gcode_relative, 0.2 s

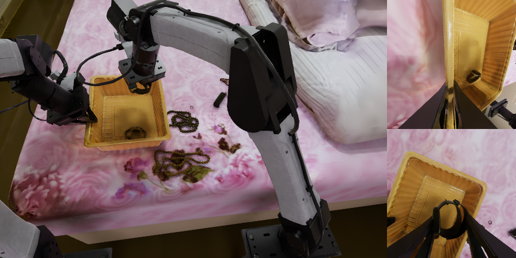R 434 72 122, 36 18 -92, 44 -90 0, 54. L 346 206 79, 18 -39 -90, 7 -91 40, 11. Camera -69 21 561, 59 -14 -79, -14 -99 7

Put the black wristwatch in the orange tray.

T1 G91 G1 X5.2 Y9.4 Z-21.5 A-0.9 B0.6 C0.9 S50.4
T2 G91 G1 X0.0 Y0.0 Z0.0 A0.0 B0.0 C0.0 S7.3
